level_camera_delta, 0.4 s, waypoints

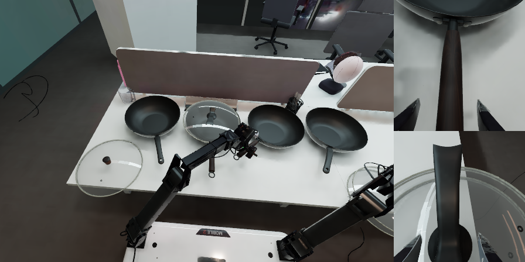R 924 766 288, 80 59 -14, -16 -1 -99, 57. L 267 768 513, 52 78 34, 67 -13 -73, 58. Camera 874, 2 78 63, 100 -2 0

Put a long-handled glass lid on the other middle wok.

R508510502501499500495 L508510504500500499492
